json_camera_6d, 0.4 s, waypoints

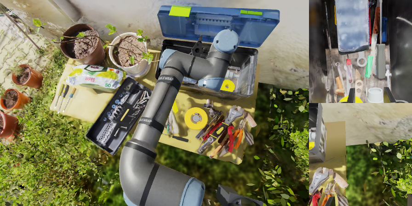R 542 119 625, 21 -29 93, 97 21 -15, 88. L 261 -173 922, 11 6 99, 26 -97 3, 38. Camera 1118, -11 -20 -97
{"right": {"position": [0.542, 0.119, 0.625], "rotation": [0.153, -0.933, -0.327, 0.965, 0.211, -0.153], "gripper": 0.088}, "left": {"position": [0.261, -0.173, 0.922], "rotation": [-0.959, -0.253, 0.127, 0.259, -0.965, 0.033], "gripper": 0.038}}

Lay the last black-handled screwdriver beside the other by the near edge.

{"right": {"position": [0.542, 0.119, 0.625], "rotation": [0.153, -0.933, -0.327, 0.965, 0.211, -0.153], "gripper": 0.088}, "left": {"position": [0.253, -0.202, 1.045], "rotation": [-0.962, -0.257, 0.093, 0.249, -0.965, -0.085], "gripper": 0.039}}
